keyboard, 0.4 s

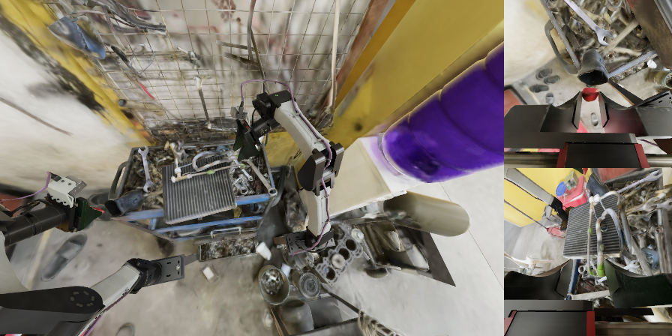R -11 512 301, -82 34 -45, -28 45 85, 66. L -476 568 90, 19 79 58, 93 4 -36, 35. Camera 731, 8 90 42, 100 -8 0

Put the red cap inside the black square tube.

L> d1 f10 w4 i2 e1 l1 x35
